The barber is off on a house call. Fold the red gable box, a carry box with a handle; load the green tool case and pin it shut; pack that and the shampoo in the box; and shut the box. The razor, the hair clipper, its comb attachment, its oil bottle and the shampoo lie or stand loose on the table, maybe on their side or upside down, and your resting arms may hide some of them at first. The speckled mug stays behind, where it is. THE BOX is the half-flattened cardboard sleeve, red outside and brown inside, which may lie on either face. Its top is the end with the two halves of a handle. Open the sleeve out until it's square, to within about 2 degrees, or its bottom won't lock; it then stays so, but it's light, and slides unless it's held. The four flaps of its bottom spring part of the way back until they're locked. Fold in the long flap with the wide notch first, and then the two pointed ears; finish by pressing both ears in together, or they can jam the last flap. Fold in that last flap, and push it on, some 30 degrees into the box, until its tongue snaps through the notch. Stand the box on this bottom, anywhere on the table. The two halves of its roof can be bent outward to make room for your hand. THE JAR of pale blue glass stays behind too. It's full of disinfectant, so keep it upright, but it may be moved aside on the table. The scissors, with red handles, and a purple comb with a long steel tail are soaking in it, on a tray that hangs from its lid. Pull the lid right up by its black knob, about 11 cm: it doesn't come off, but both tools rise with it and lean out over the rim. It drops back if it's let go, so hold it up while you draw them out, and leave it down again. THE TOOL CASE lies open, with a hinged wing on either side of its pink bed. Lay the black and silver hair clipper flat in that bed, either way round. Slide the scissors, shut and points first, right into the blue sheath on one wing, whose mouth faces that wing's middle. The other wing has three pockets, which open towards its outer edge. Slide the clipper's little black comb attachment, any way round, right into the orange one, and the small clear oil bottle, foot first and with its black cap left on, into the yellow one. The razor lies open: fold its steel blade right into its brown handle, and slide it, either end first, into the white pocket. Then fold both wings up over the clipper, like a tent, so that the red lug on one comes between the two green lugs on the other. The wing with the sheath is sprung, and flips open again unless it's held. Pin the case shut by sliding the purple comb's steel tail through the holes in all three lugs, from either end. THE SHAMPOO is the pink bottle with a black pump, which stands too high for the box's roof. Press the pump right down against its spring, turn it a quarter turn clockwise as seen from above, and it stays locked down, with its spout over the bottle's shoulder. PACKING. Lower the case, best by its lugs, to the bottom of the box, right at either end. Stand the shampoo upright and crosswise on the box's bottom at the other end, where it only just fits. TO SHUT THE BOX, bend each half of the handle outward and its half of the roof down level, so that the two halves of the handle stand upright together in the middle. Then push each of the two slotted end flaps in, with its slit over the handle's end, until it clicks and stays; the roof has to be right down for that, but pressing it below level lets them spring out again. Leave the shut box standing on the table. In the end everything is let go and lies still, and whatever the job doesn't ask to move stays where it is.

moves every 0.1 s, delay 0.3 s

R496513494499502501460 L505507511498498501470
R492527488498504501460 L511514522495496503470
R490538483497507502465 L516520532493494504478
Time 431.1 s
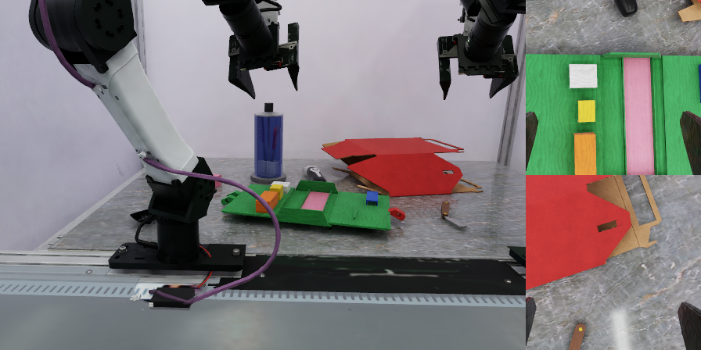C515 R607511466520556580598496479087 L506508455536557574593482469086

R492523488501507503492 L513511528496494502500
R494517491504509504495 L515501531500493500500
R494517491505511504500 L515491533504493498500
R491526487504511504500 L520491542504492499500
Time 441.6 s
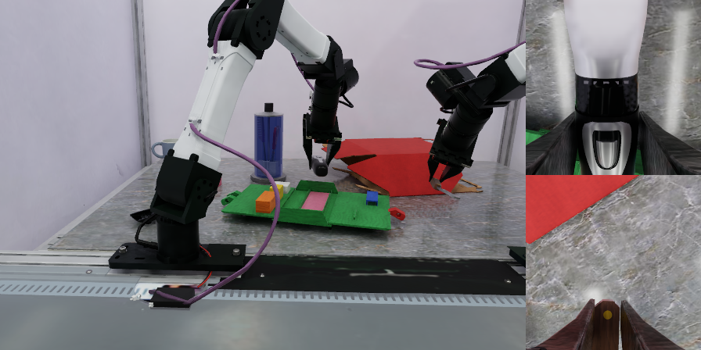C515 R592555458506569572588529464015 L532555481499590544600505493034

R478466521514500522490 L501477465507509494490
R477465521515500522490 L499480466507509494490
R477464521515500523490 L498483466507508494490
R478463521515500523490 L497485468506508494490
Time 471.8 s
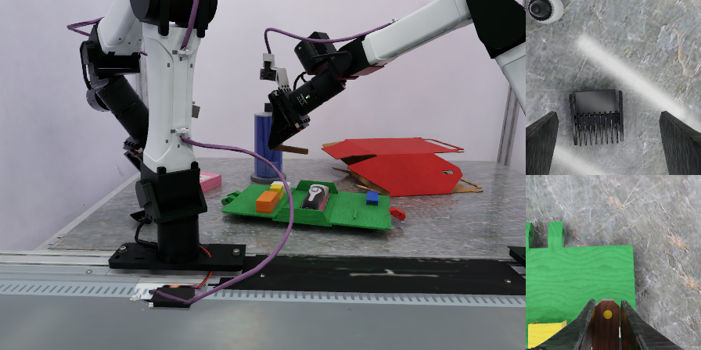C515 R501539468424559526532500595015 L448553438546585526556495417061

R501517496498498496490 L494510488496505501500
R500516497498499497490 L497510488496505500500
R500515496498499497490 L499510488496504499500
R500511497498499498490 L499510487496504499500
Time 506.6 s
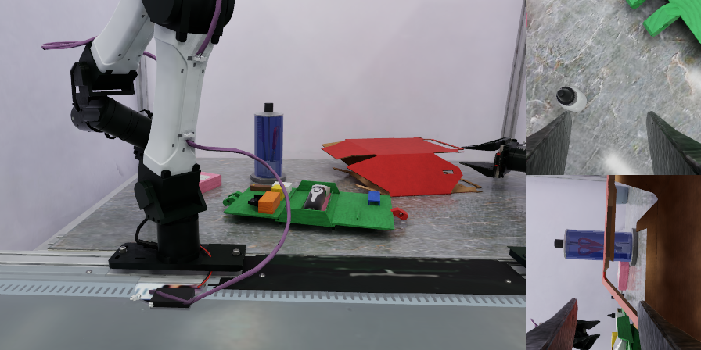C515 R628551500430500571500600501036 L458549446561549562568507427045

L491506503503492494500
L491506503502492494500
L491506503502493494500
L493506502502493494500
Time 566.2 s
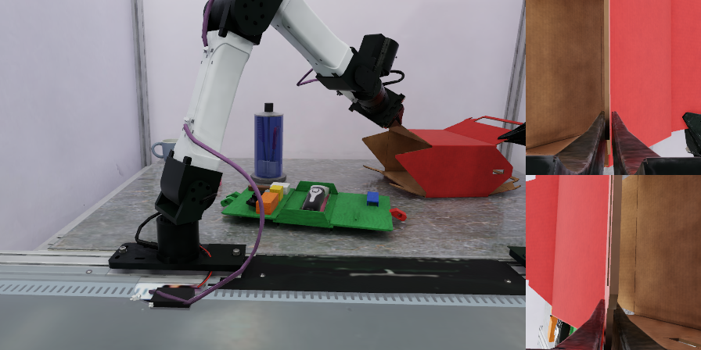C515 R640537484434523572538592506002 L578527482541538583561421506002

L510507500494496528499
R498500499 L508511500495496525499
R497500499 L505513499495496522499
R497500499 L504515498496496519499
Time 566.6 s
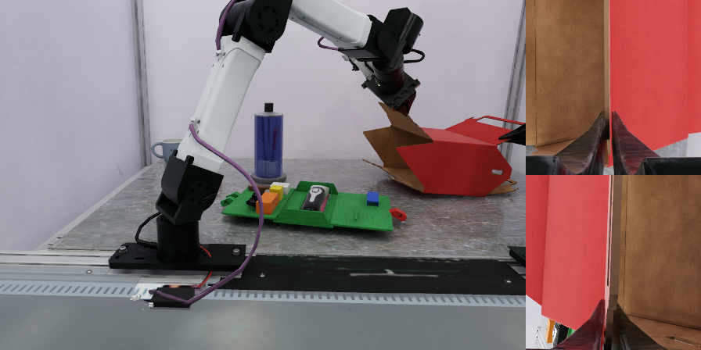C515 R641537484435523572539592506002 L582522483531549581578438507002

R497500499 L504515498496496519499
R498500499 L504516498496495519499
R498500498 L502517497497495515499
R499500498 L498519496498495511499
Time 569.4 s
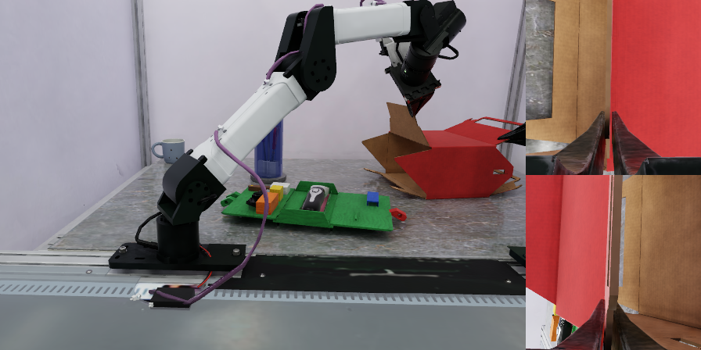C515 R640537483434523572538592505002 L586523483511557581592464512003

L502504497497502501528
L502504496497502500528
L502502497498503500524
L504485498500504496500
L506474499502504493500
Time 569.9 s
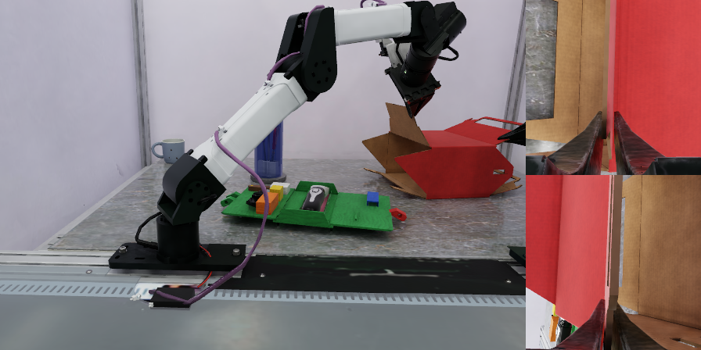C515 R640537483434523572538592505002 L585526483509558581593466514017

L506471499503503493500
L506472500503503493500
L504468494503502494500
L503467489503502494500
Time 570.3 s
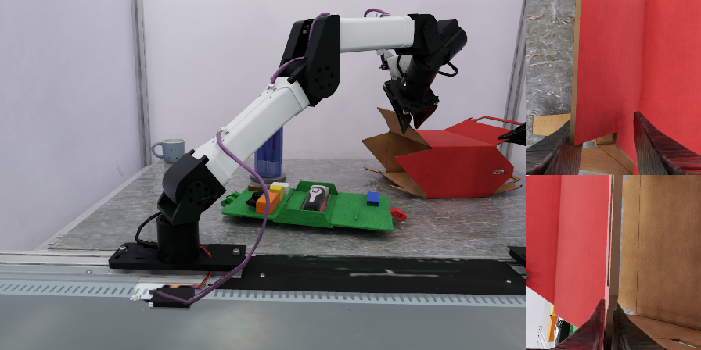C515 R640537483434523572538592506002 L584532482507562578595471515029

L501470485503501496500
L499476483502500498500
L499485479
L499494476
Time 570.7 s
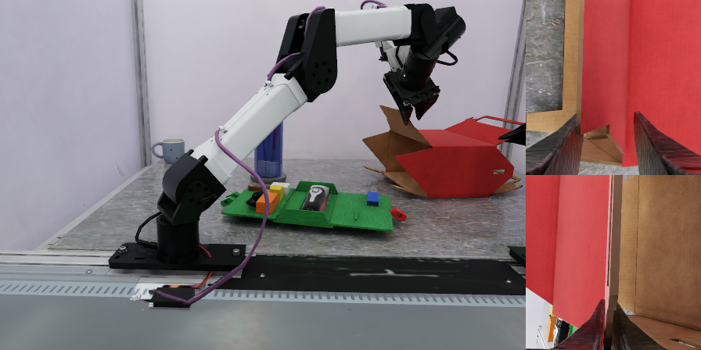C515 R640537483435523572539592506002 L585525482511560579593466513029

L491503479497501501500
L482508485496502499500
L471511489494504495500
L474506493494507487500
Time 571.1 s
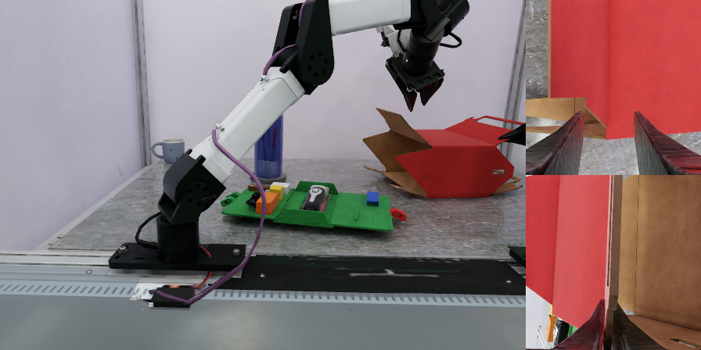C515 R640537483435523572539592506002 L585518476515560579593464510029

L475511498492510483500
L477517500490512481500
L487524501489515481470
L496530501488518481471
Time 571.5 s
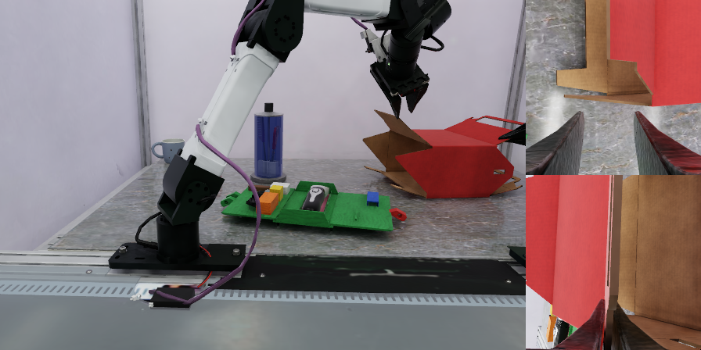C515 R640537483435523572539592506002 L572522471521566573592461509029

L505532502487519481482
L508534502487520481500
L508532502487520480500
L507531501487521480500
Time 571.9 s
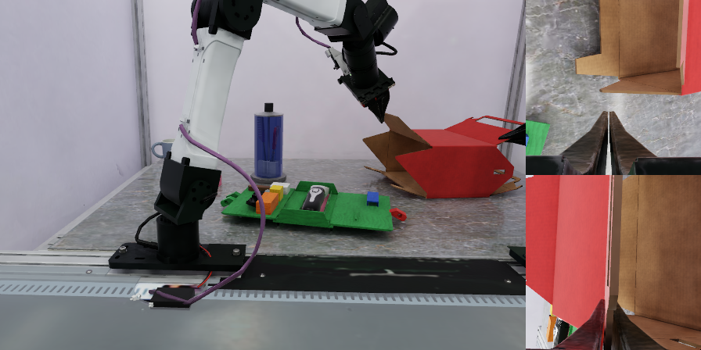C515 R640537483434523572539592506002 L564527472536569563586449507000

L507532500487521480500
L508534500486521481500
L512547498485521482500
L515559495483521483500
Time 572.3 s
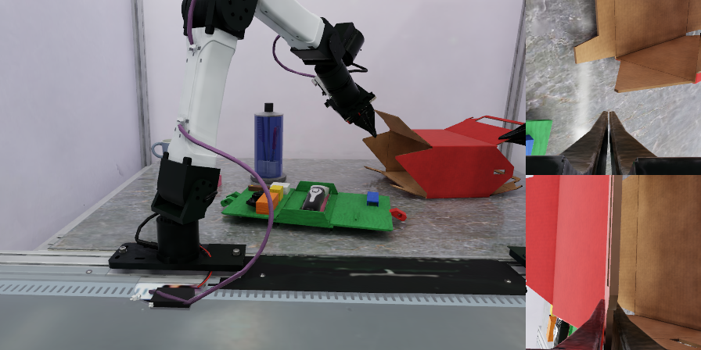C515 R640537483434523572539592506002 L562535475559567545574433503000

L518563491484520485500
L520557490486517487500
L520546490490515489500
L515532491493511491500
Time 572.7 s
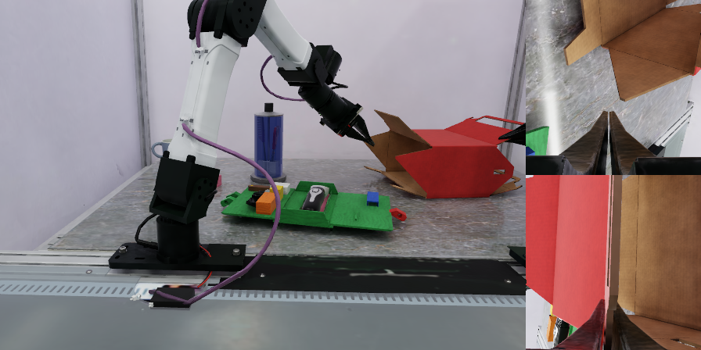C515 R640537483434523572539592506002 L563543477573562529564423501000

L511527494495508493500
L508525496496505495500
L506527497496504496500
L504532497495503498500
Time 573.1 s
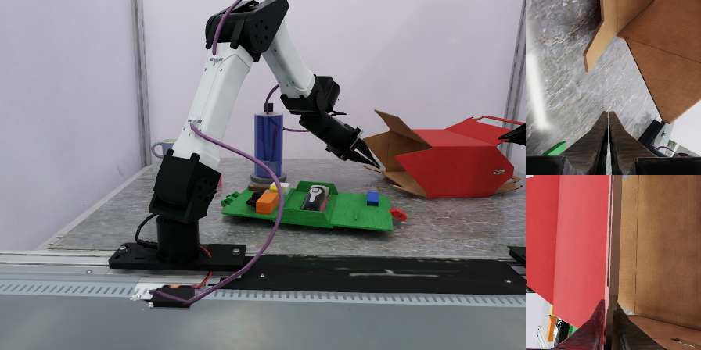C515 R640537483434523572539592506002 L568554475581556514557418501000

L502533496494503499500
L501533495493502500500
L501532495493502500500
L501531495494502499500
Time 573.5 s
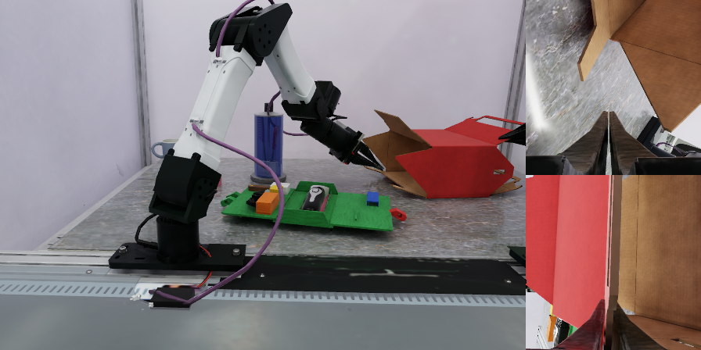C515 R640537483434523572539592506002 L569557476584553513554416499000

L501529495494502499500
L500527495494502500500
L499525494493502500500
L499524494493501501500
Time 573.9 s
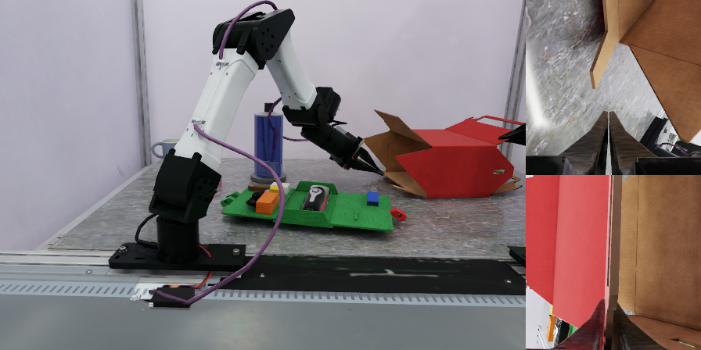C515 R640537483434523572539592506002 L570559476584552512553415499000

L499524494493501501500
L499523494494501501500
L499521495494501501500
L499514496496501501500
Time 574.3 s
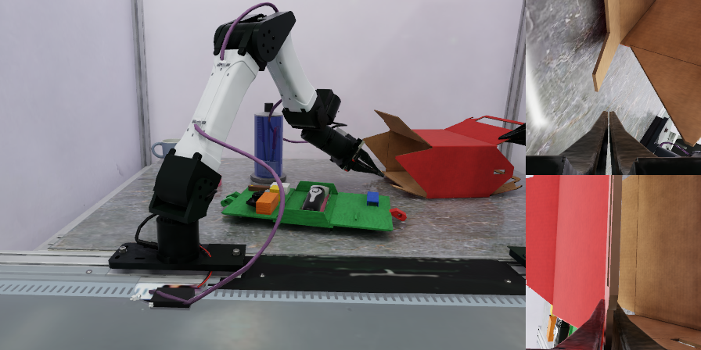C515 R640537483434523572539592506002 L570560476585552512552415499000

L499505498
hold
L500497500
L500498500
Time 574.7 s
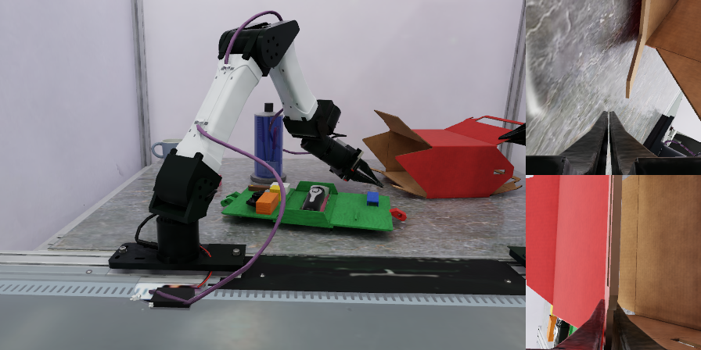C515 R640537483434523572539592506002 L570566474584554508554416503000

L500498500
L500498500
L500498500
hold
L500498500
L500498500
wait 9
R501500499
R501501497
R501501495
R501502493
R502501494
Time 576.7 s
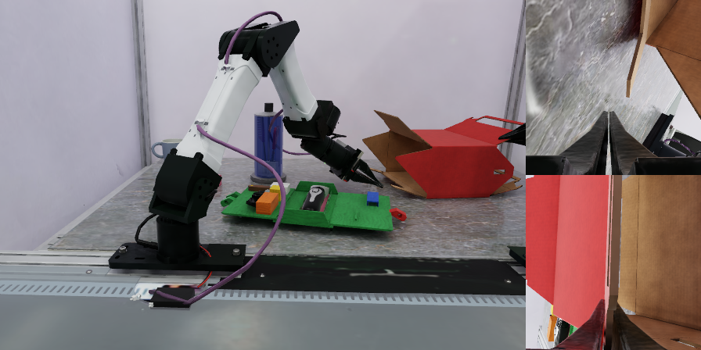C515 R640537483434523572538592506002 L570566474584554508553416503000

R501501494
R501501495
R501501495
R501501495
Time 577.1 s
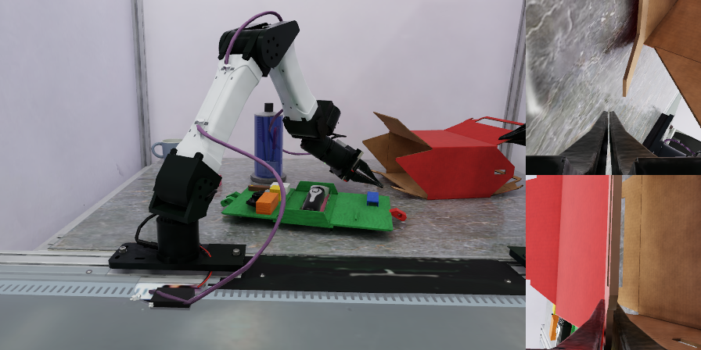C515 R640537482434523572538593505002 L570566474584554508553416503000

R501501495
R501501496
R501501497
R500502498
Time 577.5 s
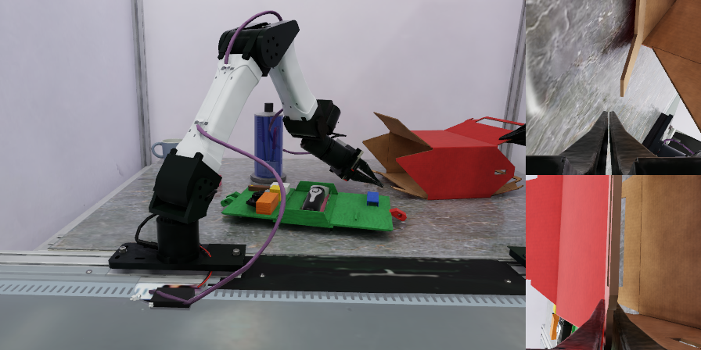C515 R640537482434522572537593505002 L570565474584553508553415503000

R500501498
hold
hold
hold
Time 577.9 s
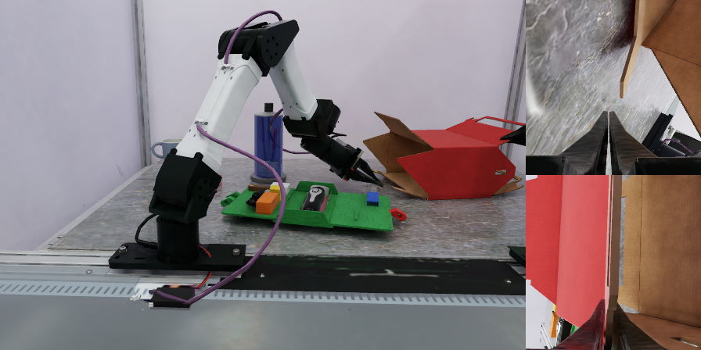C515 R640537481434522572537593506002 L570565474584553508553415503000

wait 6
L502504499
L505508498
L507512497
L508515497
L515515498
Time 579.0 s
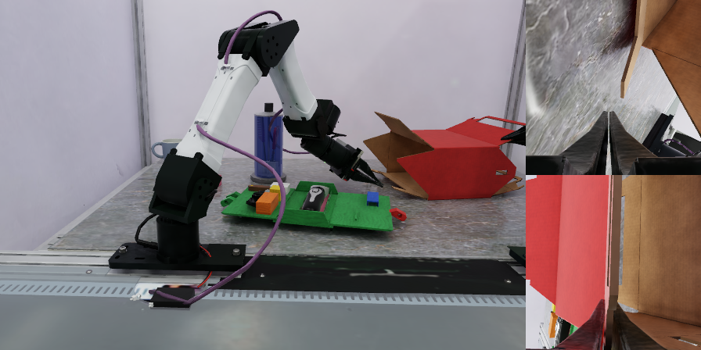C515 R640537481434522572538592506002 L570566475584554508554416503000

L520516499
L524517500
L526517504
L525506507
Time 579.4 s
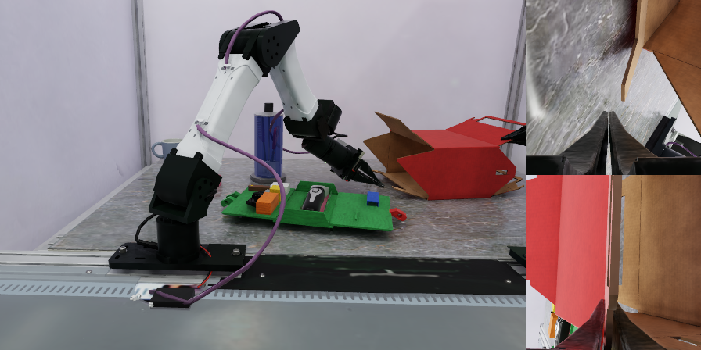C515 R640537481434522572538592506002 L571566474584554509554416502000

L522496509
L520490508
L520490507
L522490505
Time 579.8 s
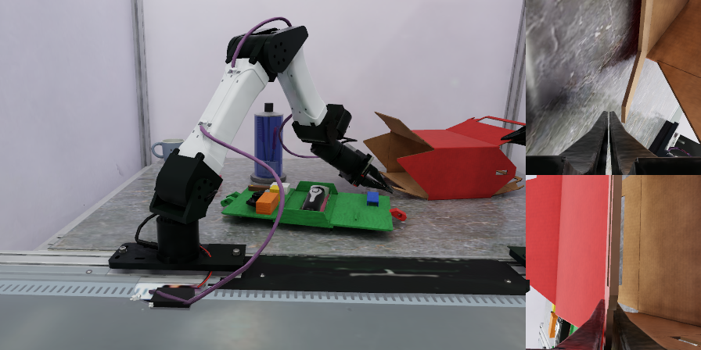C515 R640537481434522572538592506002 L576568473584554508554416501000

L524490504
L525491503497499499500
L526493503497499499500
L526497503497499499500
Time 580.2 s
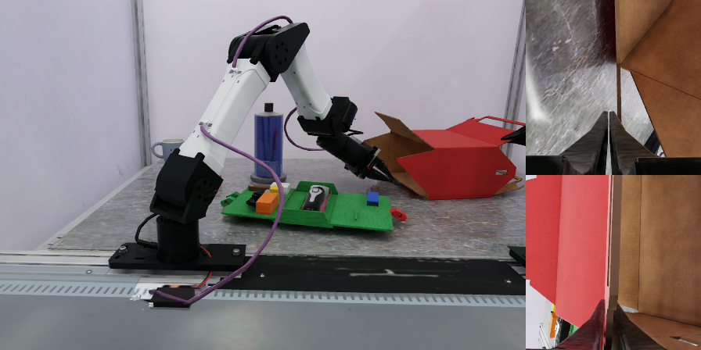C515 R640537481434522572538592506002 L580563475584554509554416501000

L527500503497499499500
L528504504497499500500
L527506504497499500500
L523508503497499500500
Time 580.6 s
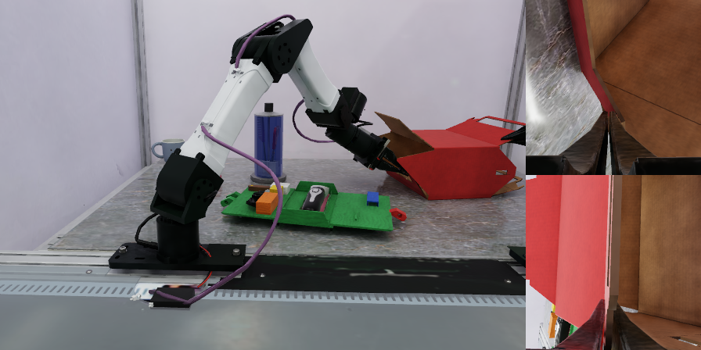C515 R640537481434522572538592506002 L586558476584553510553415500000

L520510502497499500500
L518512502496499501500
L518512502497499500500
L518512502
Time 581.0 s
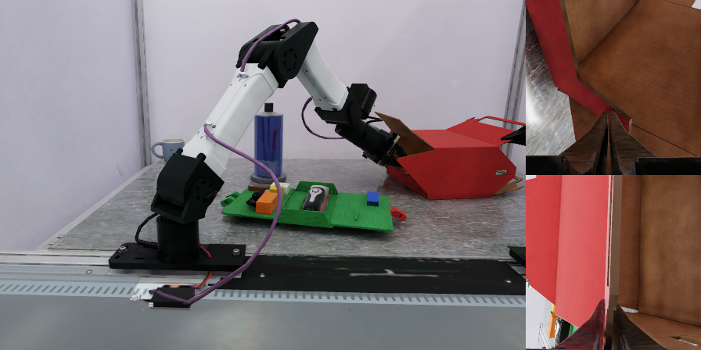C515 R640537481434522572538592506002 L591557476585552510553415501000

L517513501
L519513501
L517513501
L513513501
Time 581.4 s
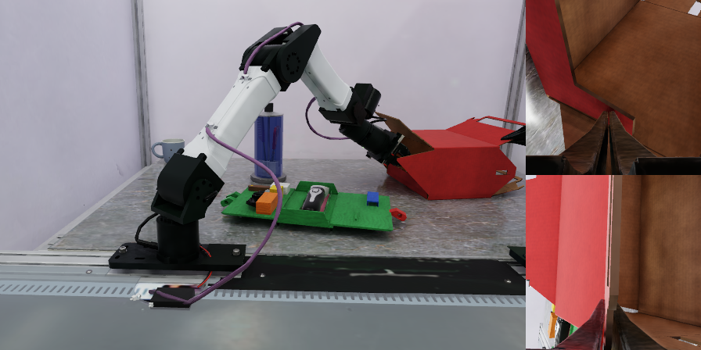C515 R640537481434522572538592506002 L593557477585553510553415502000

L510513501
L509513500
L509513500
L510513500
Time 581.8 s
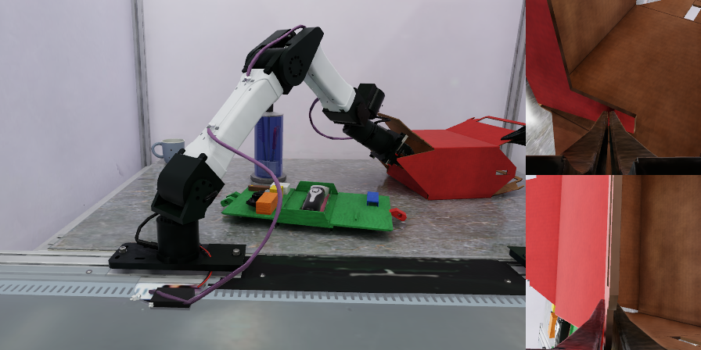C515 R640537481434522572538592506002 L595557477585552510552415501000

L508513500
L505509499
L502503499
L501497501
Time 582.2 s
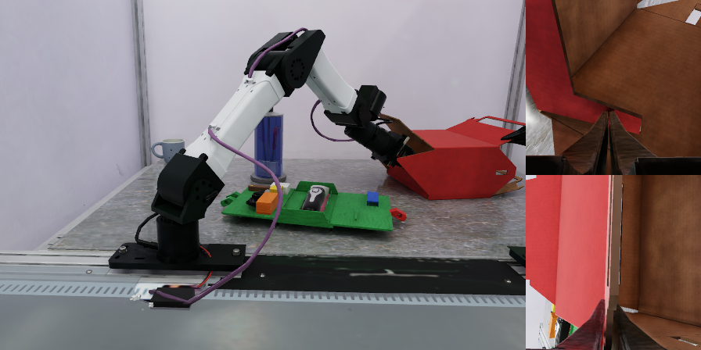C515 R640537481434522572538592506002 L597559477584553509553415503000

L501496502
L501496502
L501496501
L501496502
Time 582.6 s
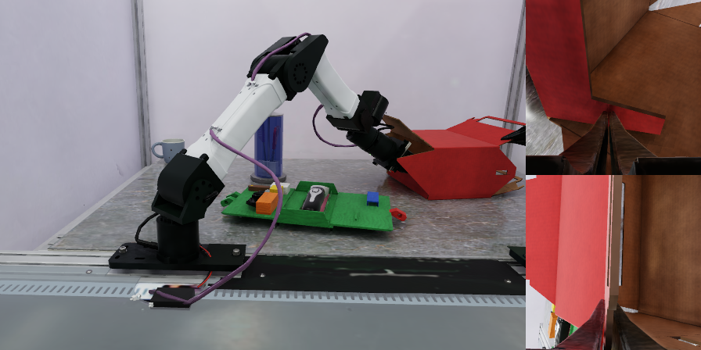C515 R640537481434522572538592506002 L597561477584554509553416504000

L501496501
L501496501
L501497501
L501497501
L501497501
L501497501
L501497501
L500498501
L500498500
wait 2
L486493499
L472487498
L468486497
L459479497502501501500
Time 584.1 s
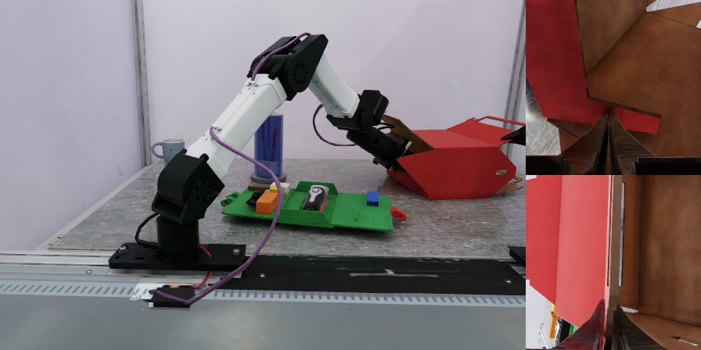C515 R640537481434522572538592506002 L597561477584553509553415504000

L455472502505502500500
L458475500505503500500
L455478499508504501500
L453484497510504503500
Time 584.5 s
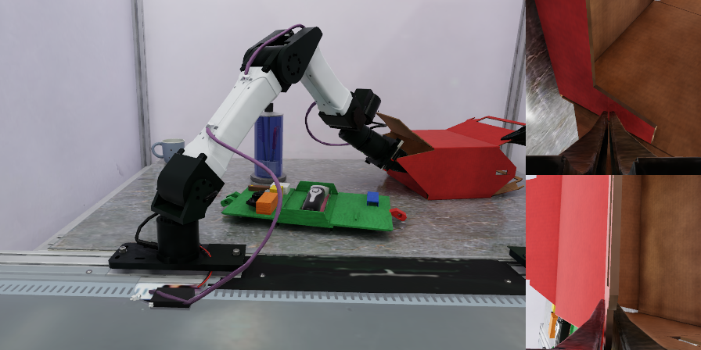C515 R640537481434522572538592506002 L591559476584554510554416505000

L457491493508505504500
L456490500513505504500
L456489506518506505500
L458494510521506507500
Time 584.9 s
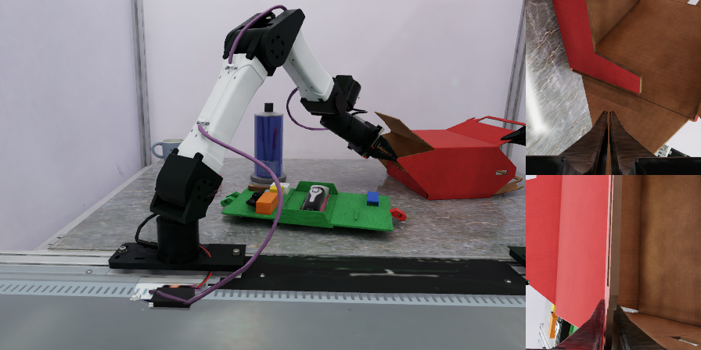C515 R640537481434522572538592506002 L578552479584553515554416496000

L464495516524506507500
L471498520525505508500
L476502522525505508500
L478503525526504508500
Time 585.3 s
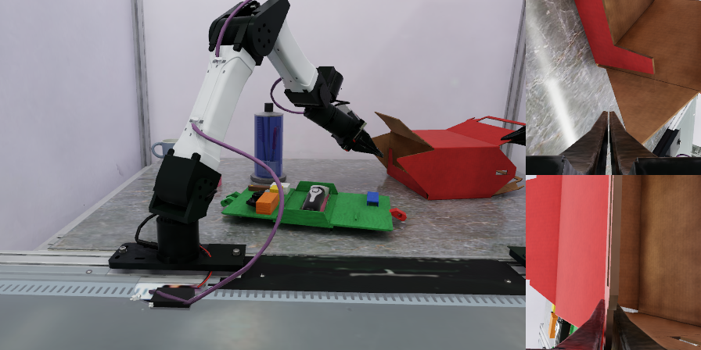C515 R640537481434522572538592506002 L569547484583551522555420478000

L478502528527504508500
L479503531528504508500
L480504533528503508500
L482505534528503508500
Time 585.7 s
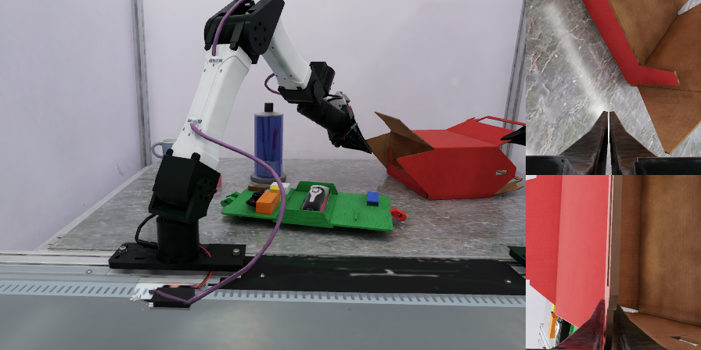C515 R640537481434522572538592506002 L565547492582548530557430457000

L484508535527503508500
L486512536527503509500
L488515538526503509500
L489514539527503509500
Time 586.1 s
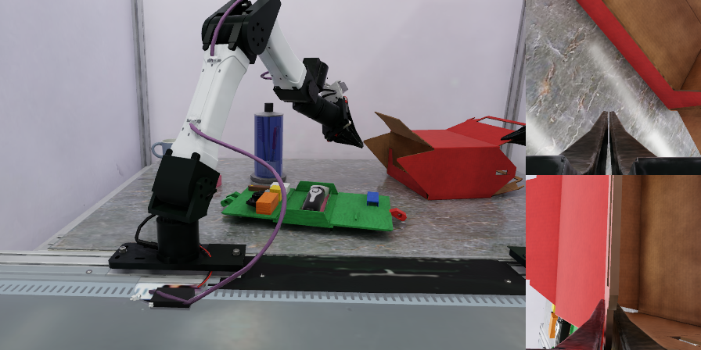C515 R640537481434522572538592506002 L563544500582542539557444440000

L491510540527502508500
L492508540527502508500
L493507538526502507500
L492508531521501506500
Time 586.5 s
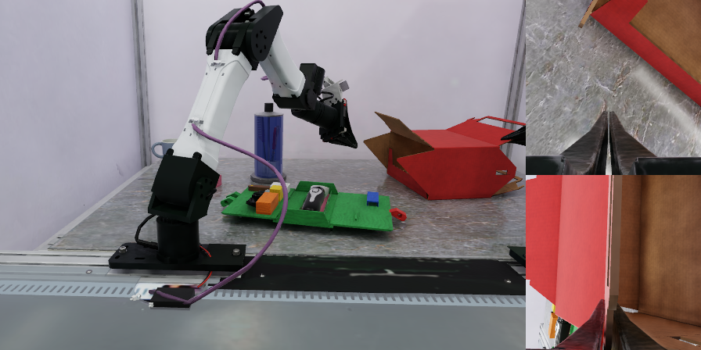C515 R640537481434522572538592506002 L562546509581536546557464426000

L494509525516501505500
L497509521512500505500
L499508519510500504500
L499509515508500504500
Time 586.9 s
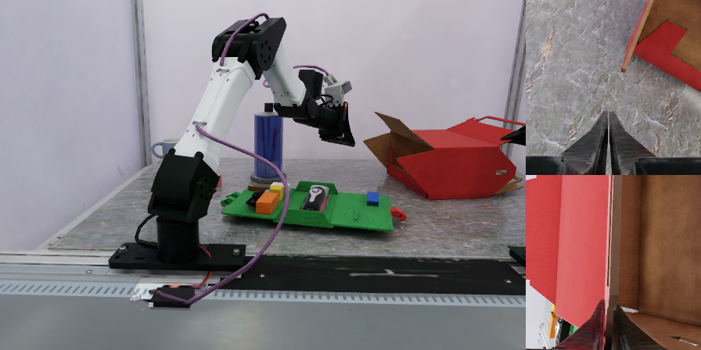C515 R640537481434522572538592506002 L563547519582527551556486418000

L498511513506500504500
L498513512505499504500
L498513512505499504500
L498514511504499504500
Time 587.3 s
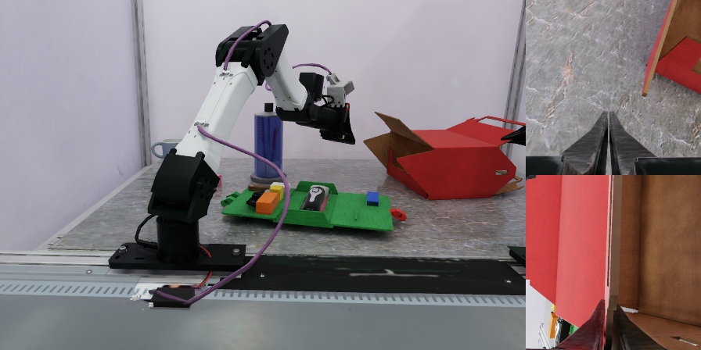C515 R640537481434522572538592506002 L564546523582523552555494417000

L497514508503499503500
L496513505501499503500
L496513503
L496513502
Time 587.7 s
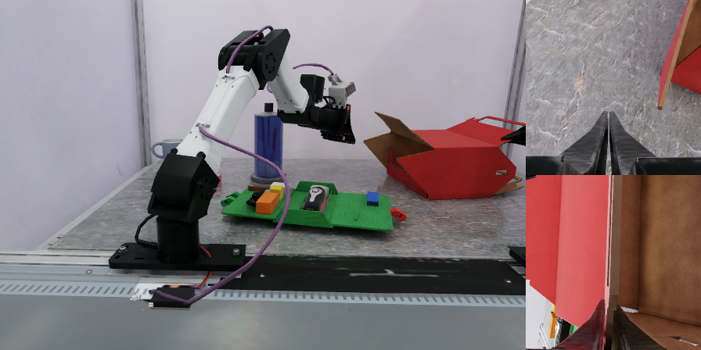C515 R640537481434522572538592506002 L565546526582521554555499417000

L496513502
L496513502
L496512502
L497509501
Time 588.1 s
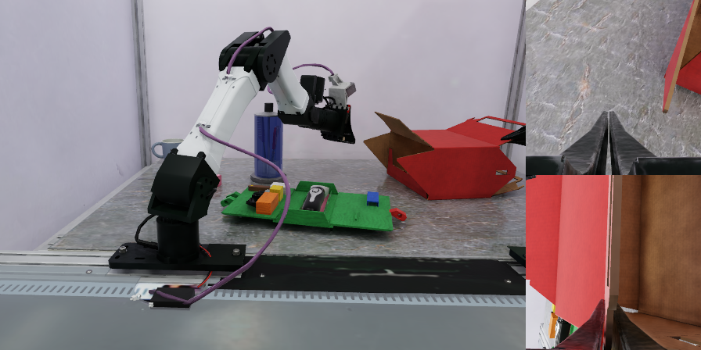C515 R640537481434522572538592506002 L565546526582520554555500417000

L497505501
L497501501
L498500500
hold
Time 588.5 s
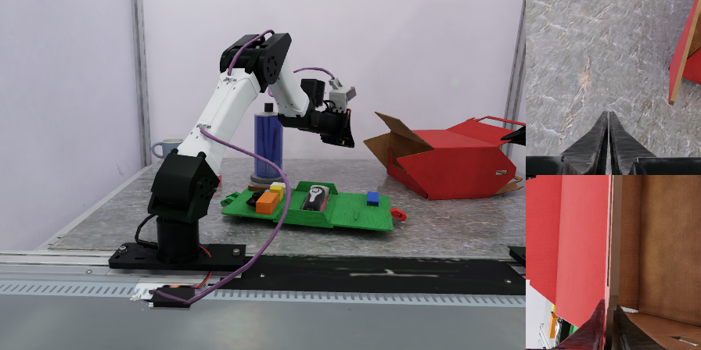C515 R640537481434522572538592506002 L565549527581522554555501417000

hold
L507501501
L515501502
L521502504
L526507501
L528511498
